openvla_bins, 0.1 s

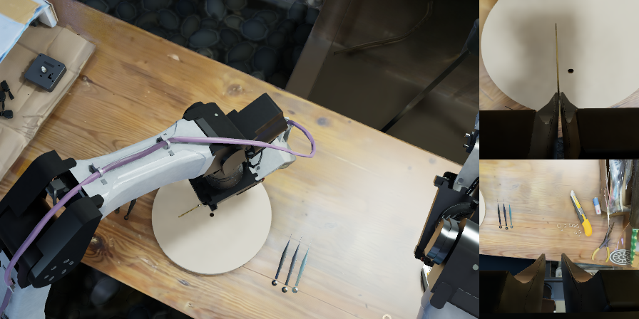R 235 95 806, 16 -12 98, 94 32 -11, 17. L -49 63 1103, 6 31 95, 48 83 -30, 1. Camera 1111, 0 -35 -94

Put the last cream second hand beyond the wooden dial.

128 128 128 128 128 128 46 130 120 129 128 131 143 0
